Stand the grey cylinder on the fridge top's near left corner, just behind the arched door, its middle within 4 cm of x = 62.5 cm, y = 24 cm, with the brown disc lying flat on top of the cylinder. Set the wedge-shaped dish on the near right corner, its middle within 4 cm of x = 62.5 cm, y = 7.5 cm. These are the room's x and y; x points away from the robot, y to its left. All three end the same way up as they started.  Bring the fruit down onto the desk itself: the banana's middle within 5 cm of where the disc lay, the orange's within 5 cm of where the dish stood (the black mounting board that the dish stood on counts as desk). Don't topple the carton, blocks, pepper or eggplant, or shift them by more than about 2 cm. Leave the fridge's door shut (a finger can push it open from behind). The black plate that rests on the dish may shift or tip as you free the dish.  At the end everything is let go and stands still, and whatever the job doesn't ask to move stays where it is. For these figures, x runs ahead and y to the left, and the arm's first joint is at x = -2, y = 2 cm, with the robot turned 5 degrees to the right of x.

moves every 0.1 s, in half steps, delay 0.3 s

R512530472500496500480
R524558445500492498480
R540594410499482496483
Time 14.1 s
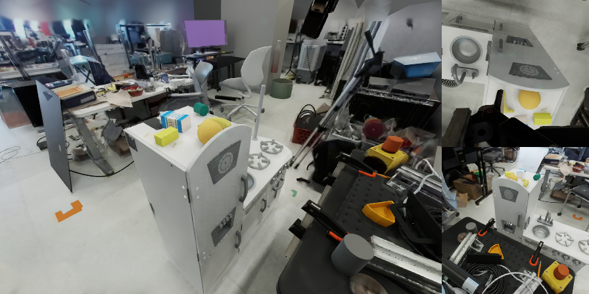C535 R538506337479598503454493411090e649417269

R552614384501472496494
R559626370501458496500
R563628368501448496500
R562630374502438493500
R558630381502434493500
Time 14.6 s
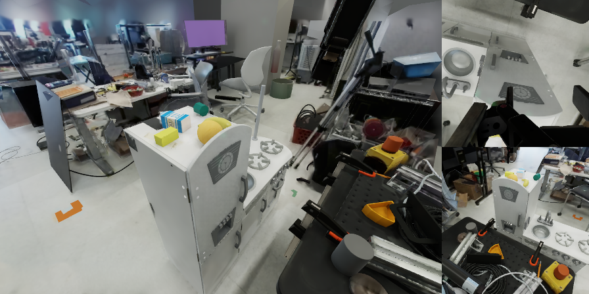C535 R543521325485599500462494408070e651417268

R552634393504432491500
R544640401504430491500
R534638418504436491500
R527636432506440490500
R517614453504452493500
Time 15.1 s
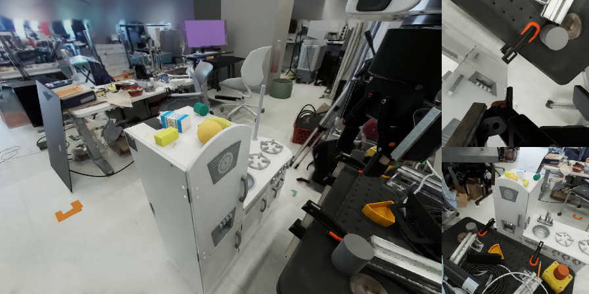C535 R554546302494600497499497400071e652417269

R508594467504460493500
R500562482503472495500
R496540491501478498500
R491520496502486501500
R487508499500490502500
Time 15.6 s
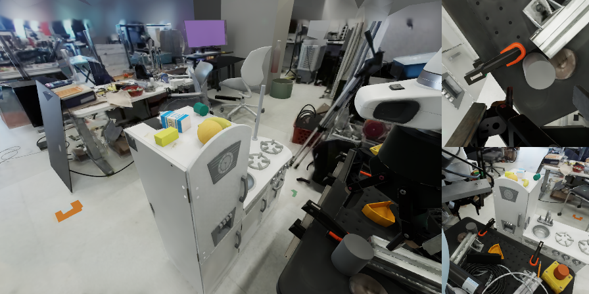C535 R560567291500600499530499404071e638416274

R486500501500494502500
R486498501500494502500
R486498501
R486498501
R488500501
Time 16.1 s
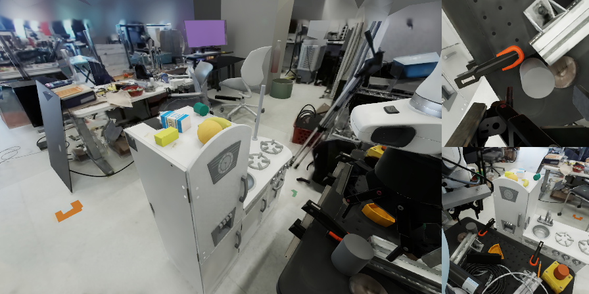C535 R561571290502600499535498406071e632416276

R492500500
R496502499
hold
hold
hold
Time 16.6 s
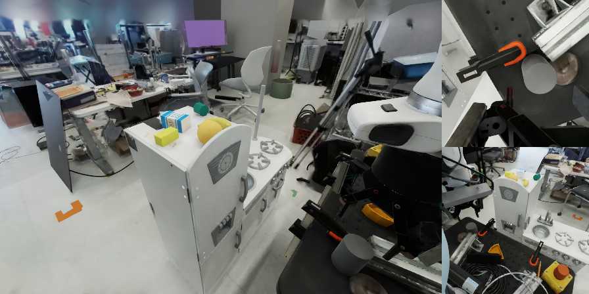C535 R560571290501600499537499407071e631416276

hold
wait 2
R505532497
R513566495
R515584494
R519592493
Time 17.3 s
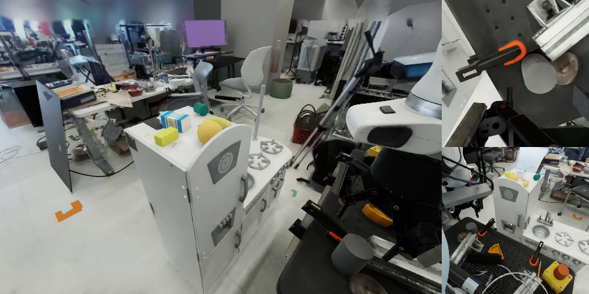C535 R559571290501600499537499407071e629416276

R516572498500506498500
R509550504500508498500
R502526508500508498500
R498510507500508500500
R495502505500506500500
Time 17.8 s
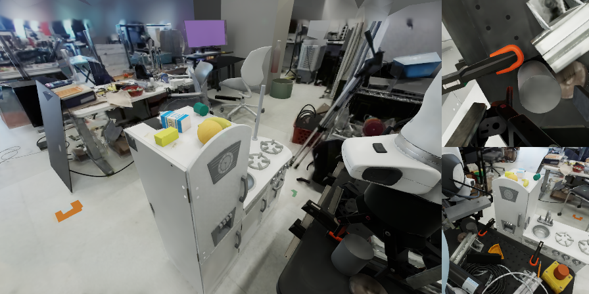C535 R561583288500600500540500408071e616419281

R497500505500506500500
R499498504500506500460
R501500504500506500460
R503500503500506500460
R503500503500504500460
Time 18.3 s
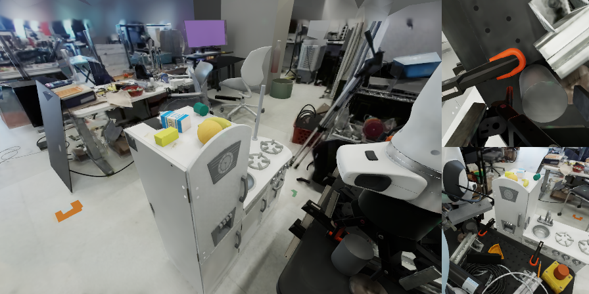C535 R561585289501600499539499408069e611421283

R503500503500504500460
R503500503500502500460
R503500503500502500460
R502500501500500500460
hold
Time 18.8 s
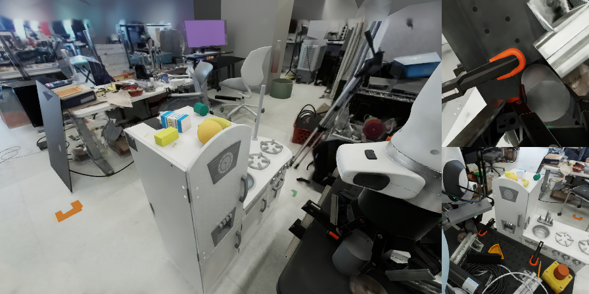C535 R561585289501600499537499407045e611421283

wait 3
R496468501
R490436502
R478404510
R467378518
R462388522
R464406521
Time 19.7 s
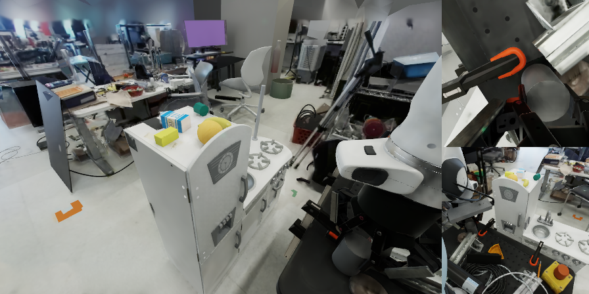C535 R560583289501600499535499406045e614420282

R479438513
R489462507
R496478501497496497490
R500486498497496497490
R501488496497496497490
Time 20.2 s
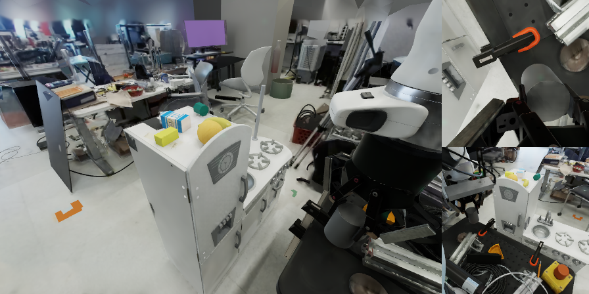C535 R553568294499600501535501406045e629416276

R501488496497496497490
R501488494497496497490
R501488494497496497490
R499488496
R497490497
R500494498
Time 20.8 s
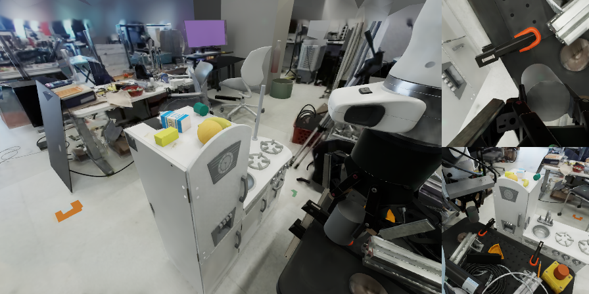C535 R553567294500600500535500406045e630416276

hold
hold
hold
hold
R475482516
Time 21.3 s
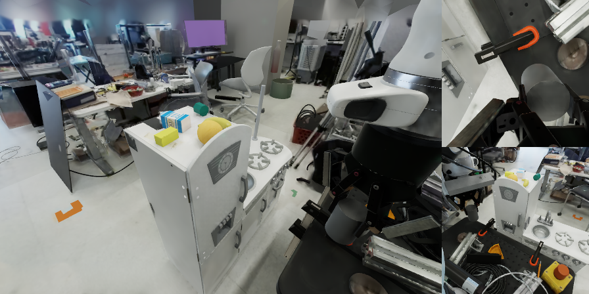C535 R553566293500600499537499407045e632416275

R446464532500502500490
R408436555500506500490
R384420571500510500490
R366414584501514498490
R360418592501518498490
R354432595501524496490
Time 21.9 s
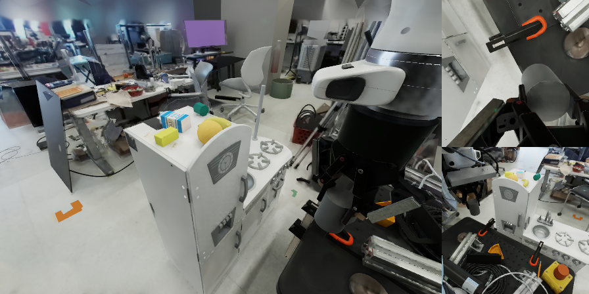C535 R546560297500600499535499406045e631416276

R350446596502528493490
R347460599502532493490
R343470600502534493490
R340482603502536493490
R336490606502536493490
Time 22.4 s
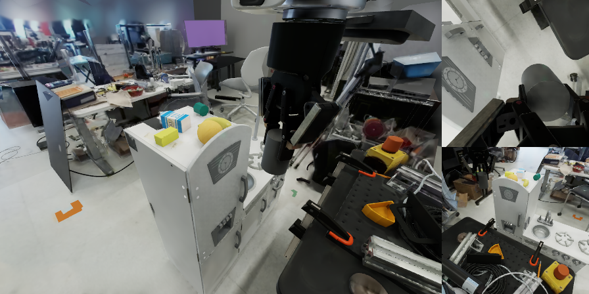C535 R522541311498600498525499403045e624417280

R334504606504536493490
R334514606504534493490
R347534601504532493490
R356550595506528492490
R387584577506522492490
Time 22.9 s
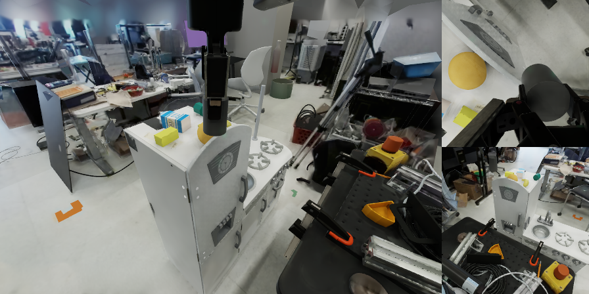C535 R496532326497600497506497400045e606425291

R413608558508518492490
R445622536509512494490
R466622523511510493490
R475600516512508497490
R479580515512506499490
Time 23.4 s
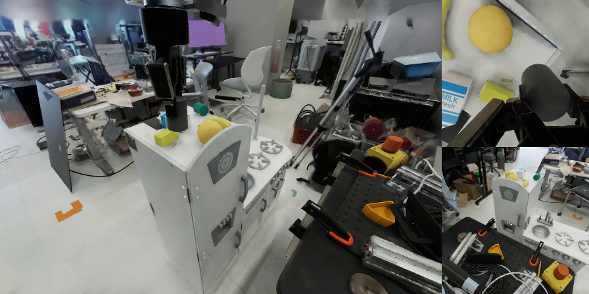C535 R478540338498600494494494400045e588438301

R484556512514506499490
R490542511515506501490
R490530511515506501490
R492526510515504501490
R495526512512504499490
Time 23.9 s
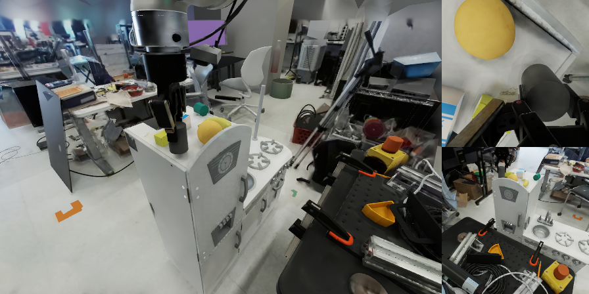C535 R476553338501600493493493400045e583445303

R495526512512504499490
R495526512512504499490
R495526512512504499490
R496526509510504500490
R497520505508504500490
R499512502
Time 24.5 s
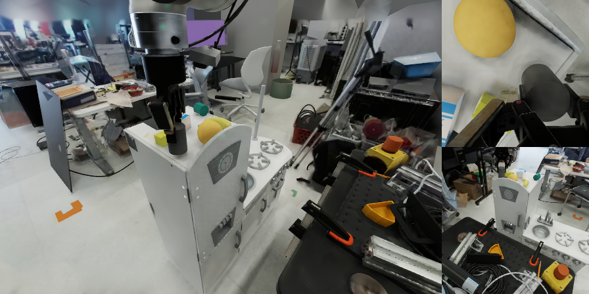C535 R476554339500600495492495400045e582445303

hold
hold
hold
hold
hold
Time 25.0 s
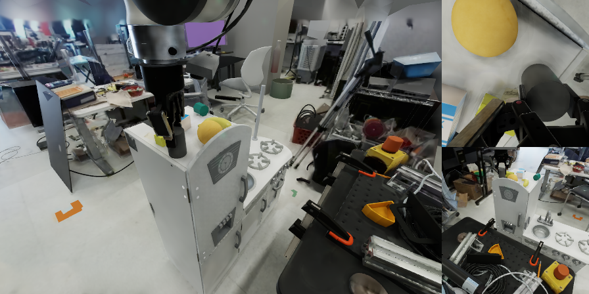C535 R475557340500600500491500400045e581446302

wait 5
R504500499498500500524
R504500499498500500524
R504500499498500500524
R500496500498500500516
R496492499500500500507
R494490499
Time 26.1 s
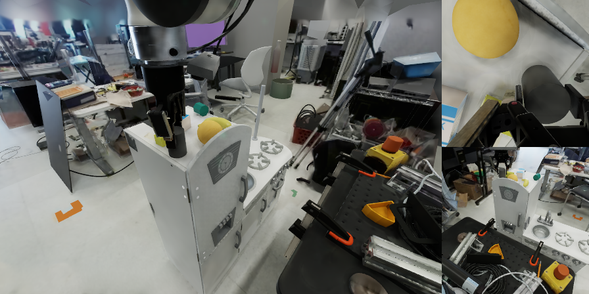C535 R475557340501600500490500400057e581446302

R495490497
R495492497
R495496497
R497498497
hold
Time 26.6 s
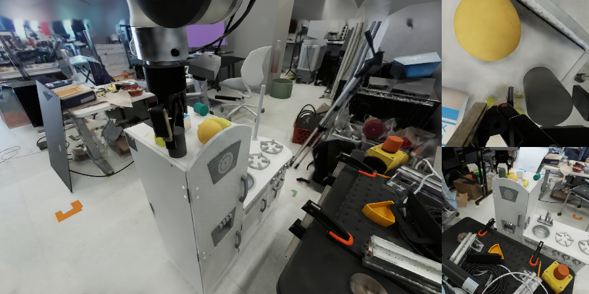C535 R476557340501600500490500401069e581446302

hold
R501468498
R503434497
R518410488500494498500
R534400477500490498500
